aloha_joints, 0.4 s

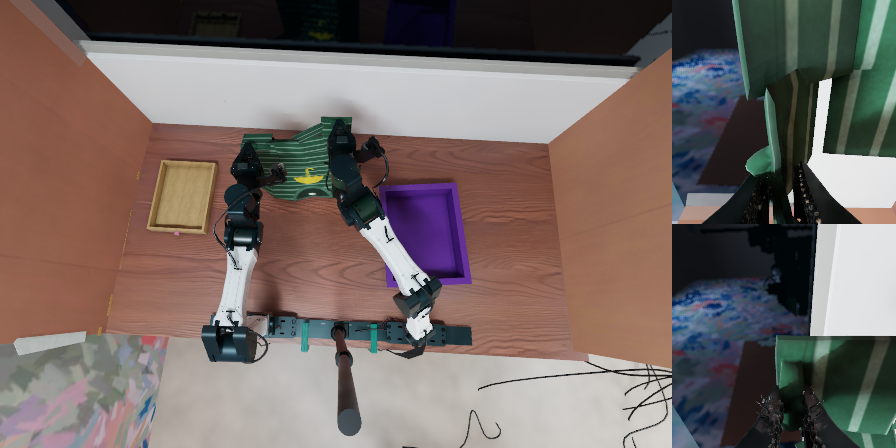R joints 38 116 124 -11 31 93, 521 32 454, 99 10 -5, -5 1 -100, 11. L joints -1 81 68 13 -5 88, 471 269 405, 100 10 0, 0 -1 -100, 12. Camera 73 19 1164, 26 1 -97, 4 -100 0
[-0.009, 1.414, 1.182, 0.225, -0.081, 1.542, 0.12, 0.659, 2.032, 2.172, -0.198, 0.544, 1.620, 0.12]

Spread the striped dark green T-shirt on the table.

[-0.045, 1.629, 1.340, 0.410, -0.075, 1.553, 0.00, 0.570, 2.174, 2.301, -0.007, 0.509, 1.502, 0.00]
